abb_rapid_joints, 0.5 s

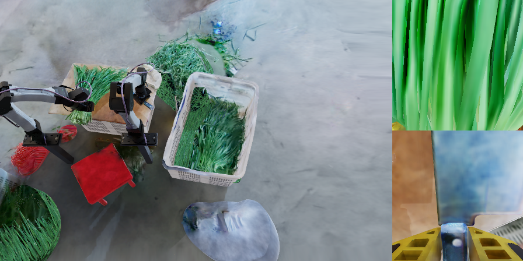R joints -5 85 47 -49 -4 -55, 236 -291 409, 4 6 -100, 76 -65 -1, 22. L joints -63 89 52 -40 -20 -54, 186 38 433, 41 -3 -91, -12 -99 -2, 59. Camera -612 -613 1703, 45 0 -89, 0 -100 0
T_ROB_R: MoveAbsJ [-5.0,85.5,46.9,-49.3,-3.9,-54.6], vmax, fine, tool0;
T_ROB_R: g_MoveTo 21.7;
T_ROB_L: MoveAbsJ [-63.3,89.1,52.3,-40.2,-20.4,-53.9], vmax, fine, tool0;
T_ROB_L: g_MoveTo 59.3;

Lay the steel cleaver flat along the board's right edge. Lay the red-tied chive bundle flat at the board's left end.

T_ROB_R: MoveAbsJ [-0.3,78.8,42.3,-49.8,-2.8,-35.9], vmax, fine, tool0;
T_ROB_R: g_MoveTo 0.0;
T_ROB_L: MoveAbsJ [-52.1,80.6,45.3,-39.1,-17.3,-44.3], vmax, fine, tool0;
T_ROB_L: g_MoveTo 19.9;
